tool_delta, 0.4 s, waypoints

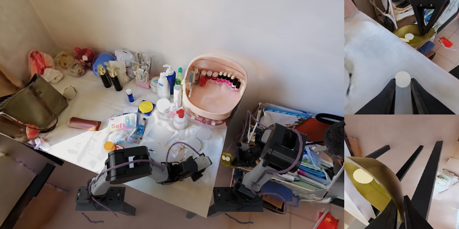R 305 986 289, -47 88 -13, 88 44 -19, 7. L 151 959 277, 77 53 37, 43 1 -90, 19. Camera 972, -1 86 50, 100 1 0

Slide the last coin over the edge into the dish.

R500500500500500500493 L501494534499494501499
